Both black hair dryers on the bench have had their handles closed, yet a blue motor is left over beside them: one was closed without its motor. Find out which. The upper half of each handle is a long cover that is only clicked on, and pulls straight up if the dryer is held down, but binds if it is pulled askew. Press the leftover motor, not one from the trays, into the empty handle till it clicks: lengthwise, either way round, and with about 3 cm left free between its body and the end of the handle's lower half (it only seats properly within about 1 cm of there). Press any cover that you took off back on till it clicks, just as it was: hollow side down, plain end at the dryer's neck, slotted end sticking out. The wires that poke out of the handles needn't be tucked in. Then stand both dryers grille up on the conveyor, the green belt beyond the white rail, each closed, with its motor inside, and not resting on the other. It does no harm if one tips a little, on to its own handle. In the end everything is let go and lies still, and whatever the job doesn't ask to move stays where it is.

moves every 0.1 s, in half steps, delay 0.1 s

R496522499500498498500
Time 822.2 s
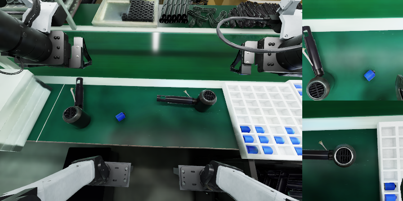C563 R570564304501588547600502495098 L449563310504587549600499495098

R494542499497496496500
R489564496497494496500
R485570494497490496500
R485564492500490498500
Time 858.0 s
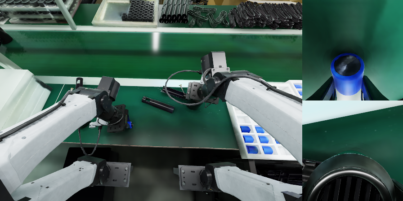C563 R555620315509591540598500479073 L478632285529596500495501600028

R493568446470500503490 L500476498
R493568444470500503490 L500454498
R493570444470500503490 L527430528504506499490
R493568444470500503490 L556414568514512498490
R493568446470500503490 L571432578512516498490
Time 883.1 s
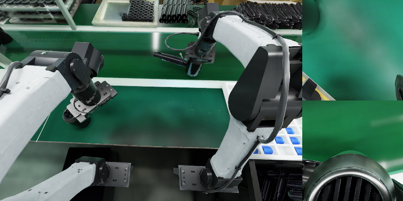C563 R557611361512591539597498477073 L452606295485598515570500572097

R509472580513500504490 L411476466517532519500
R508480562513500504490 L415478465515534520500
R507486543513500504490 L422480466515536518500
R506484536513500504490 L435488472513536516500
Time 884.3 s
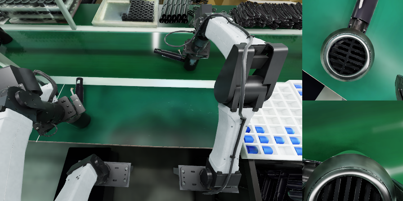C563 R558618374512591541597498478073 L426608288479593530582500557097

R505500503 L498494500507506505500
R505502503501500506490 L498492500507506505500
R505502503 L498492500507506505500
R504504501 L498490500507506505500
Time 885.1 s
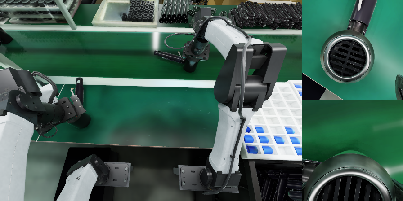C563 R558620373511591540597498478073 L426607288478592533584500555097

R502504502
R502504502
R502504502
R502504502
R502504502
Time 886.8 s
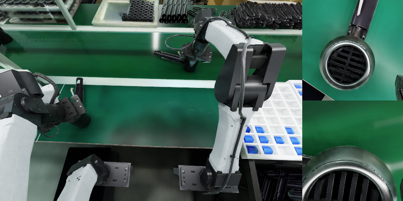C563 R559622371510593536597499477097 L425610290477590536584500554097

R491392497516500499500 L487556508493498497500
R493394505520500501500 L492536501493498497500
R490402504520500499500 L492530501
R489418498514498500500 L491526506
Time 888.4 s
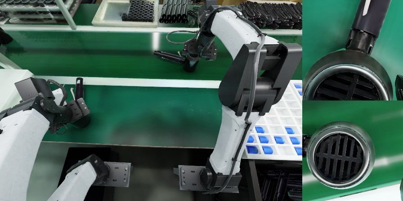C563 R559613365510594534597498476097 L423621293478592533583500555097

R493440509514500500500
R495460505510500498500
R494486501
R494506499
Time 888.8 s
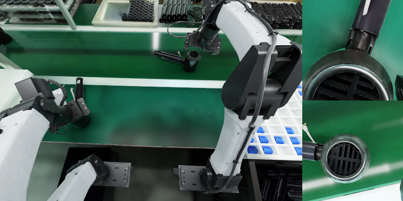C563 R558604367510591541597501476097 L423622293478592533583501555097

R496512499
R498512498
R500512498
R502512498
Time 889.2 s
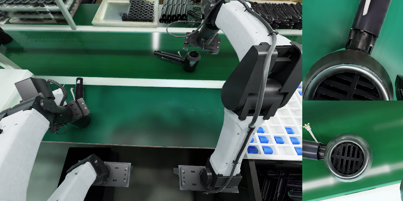C563 R558603367509591541597501477097 L423622293478592533583501555097

R502512498
R502512498
R500512498
R502512498
R500510498
R502510498
R502510498
R502510498
R502510498
R502508500
R502506500
R500506502
R500506500
R500506502 L500500500500500500460
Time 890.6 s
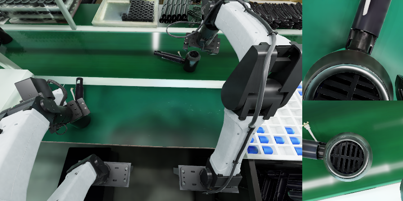C563 R558604366509591540597500477097 L423622293478592533583501555097

L500500500500500500460
L500500500500500500460
L500500500500500500460
L500498500500500500460
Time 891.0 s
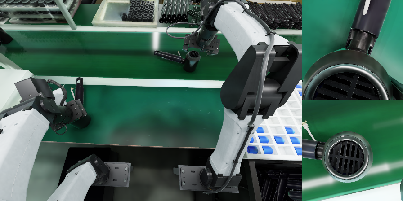C563 R558605366510591540597500477097 L423622293478592533584500555073

L500500500500500500460
L497464507504500501490
L494430513507500505490
L493420546511500504490
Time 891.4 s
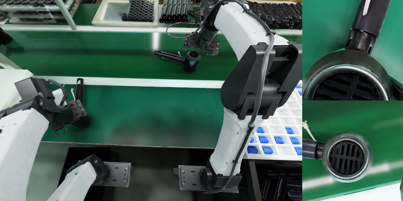C563 R558605366510591540597500477097 L423621292479593531584500555073

L491420581515500508490
L497436594511498506490
L502460564507496503490
L502470564507494503490
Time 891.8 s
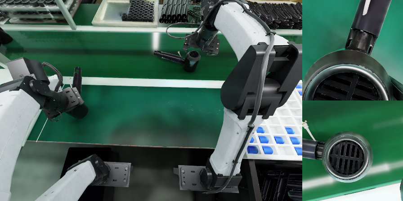C563 R558605366510591540597500477097 L422612302479592534585500553073

L502474575507494505490
L505474594507494505490
L502474577509494505490
L500470577509494507490
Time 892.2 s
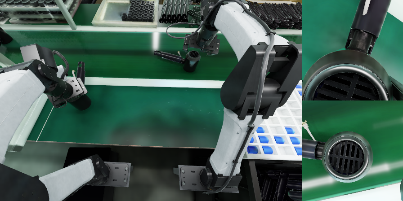C563 R558605366510591540597500477097 L424612312479592532584500553073

L499470583509494507490
L502470599509494507490
L502474577509494505490
L502474577511494504490
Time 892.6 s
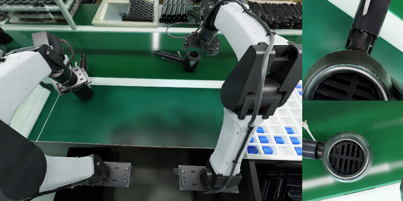C563 R558605366510591540597500477097 L424611324478592532584501554073

L503472585511494504490
L508472600509496505490
L508474576509496505490
L507474572507496505490
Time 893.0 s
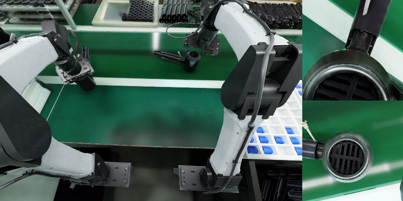C563 R558605366510591540597500477097 L425611337478592533584500555073

L506472578507494505490
L508472598509496507490
L510476575509496505490
L509476571507496505490
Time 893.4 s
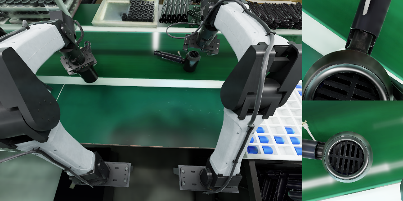C563 R558605366510591540597500477097 L425611349478591534583500555073

L508474578507496505490
L510472598509496505490
L512474573507496505490
L512478573507496505490
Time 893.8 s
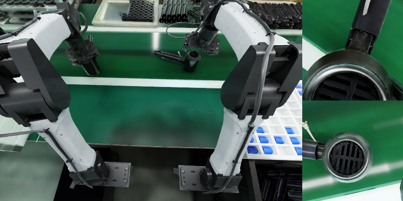C563 R558605367510591540597500477097 L426610360478592533583500555073

L511476579507496505490
L512478597511496506490
L511482571509496505490
L513498555507496505490
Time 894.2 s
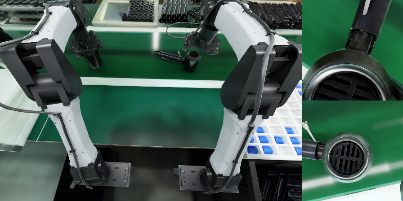C563 R558605367510591540597500477098 L427610372478592533583500556073

L510508547507496505490
L508512539509496505490
L510514523507498505490
L510508513505498505490
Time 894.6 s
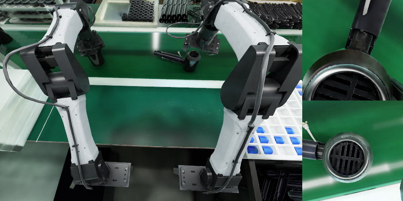C563 R558605367510591540597500477098 L427615379477591534582499557073

L513512504
L514516500
L514518500499498504490
L514512496
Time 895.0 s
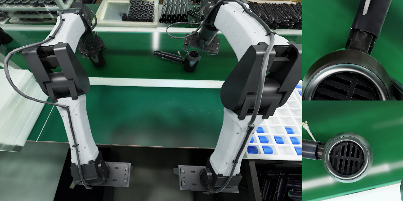C563 R558605367510591540597500477098 L427619379477591534582499557073

L512504500500498502490
L512510498
L512508500500500502490
L514510498498500502490
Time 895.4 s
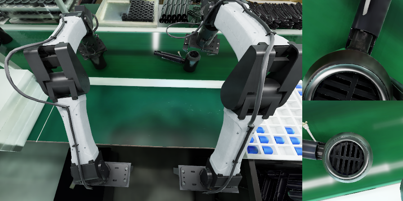C563 R558605367510591540597500477098 L427622379477592533582500557073

L514508500
L514508500
L514508500
L512506498
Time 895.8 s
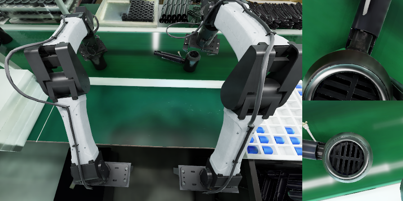C563 R558605367510591540597500477098 L427622378477592533582501557073

L512506498
L514506498
L514506498
L512506498
L514506498
L514506498498500500526
L512506498498500500526
L512506500498500500520
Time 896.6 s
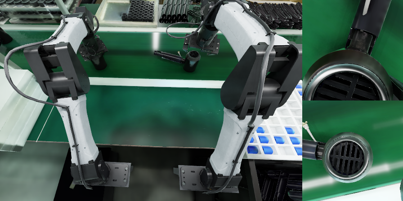C563 R558605367510591540597500477098 L427623379477592533582500557087

L510506498
L506504497
L500504498
L501476496500498502500
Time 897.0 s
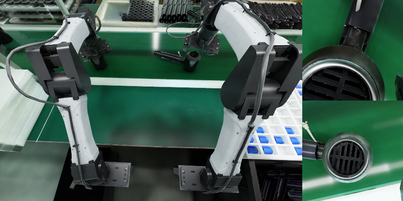C563 R558605367510591540597500477098 L429623379477592533583500556097

L505450495504498501500
L513424492506500501500
L517398491512500502500
L517394489512500502500
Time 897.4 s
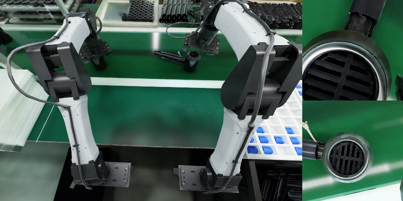C563 R558605367510591540597500477098 L430623375477593527582503557097

L514396484512500502500
L508390472512500502500
L504386461512500500500
L501394455510500500500
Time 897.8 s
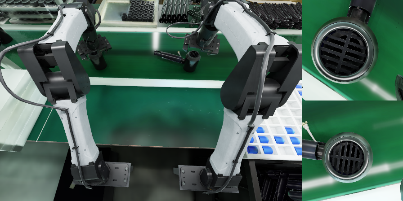C563 R558605367510591540597500477098 L433613371477593528582503557097

L499408458510500500500
L498440472506500501500
L497464482
L496476490
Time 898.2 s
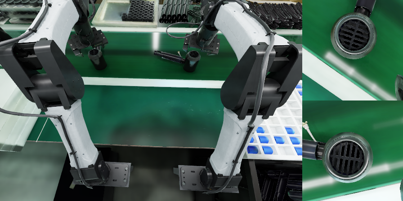C563 R558605367510591540597500477098 L433602366477592531582502557097

L496476490
L496476490
L497476492
L497476494
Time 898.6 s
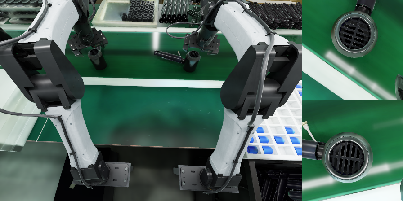C563 R558605367510591540597500477098 L433602366477592530582502557097

L495476497
L498484498
L498494500
hold
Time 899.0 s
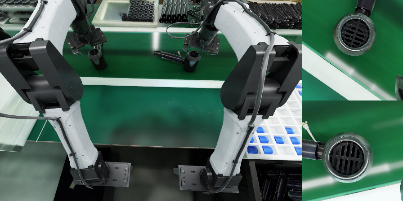C563 R558605367510591540597500477098 L433599365476592532582501557097

hold
hold
hold
hold
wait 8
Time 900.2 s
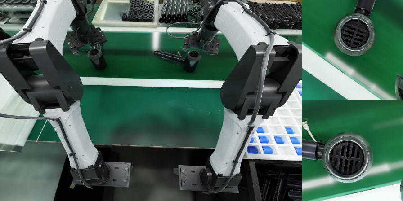C563 R558605367510591540597500477098 L433599365476592532583501556097

done
